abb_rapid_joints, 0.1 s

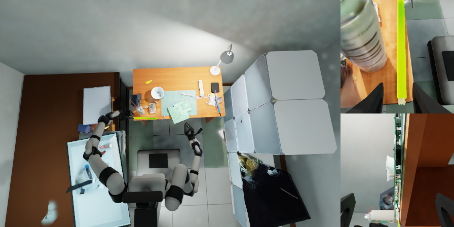R joints 37 24 21 -106 100 37 -25, 399 -267 13, 94 34 0, 0 -1 -100, 89. L joints -45 41 -59 -59 24 -21 -64, 477 163 60, -5 -73 -68, -100 7 0, 31. Camera 212 -131 1465, 19 -1 -98, -4 -100 0
T_ROB_R: MoveAbsJ [36.6,24.1,21.4,-106.5,99.6,36.5,-24.6], vmax, fine, tool0;
T_ROB_R: g_MoveTo 88.7;
T_ROB_L: MoveAbsJ [-44.7,40.8,-59.5,-58.8,23.8,-21.2,-63.8], vmax, fine, tool0;
T_ROB_L: g_MoveTo 31.5;

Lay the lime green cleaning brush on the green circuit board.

T_ROB_R: g_MoveTo 90.0;
T_ROB_L: MoveAbsJ [-42.8,39.6,-59.5,-58.1,22.2,-22.0,-61.7], vmax, fine, tool0;
T_ROB_L: g_MoveTo 30.6;
